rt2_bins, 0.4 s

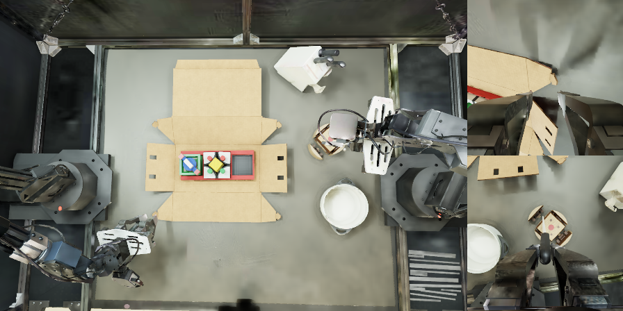R 115 -244 168, 8 22 -97, 99 -11 6, 13. L -84 250 54, 37 -31 -87, -2 94 -35, 27. Camera 4 4 860, 10 3 -99, 2 -100 -3

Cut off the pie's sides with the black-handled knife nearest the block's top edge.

0 131 121 127 129 131 187 255 128 128 128 128 128 128 145
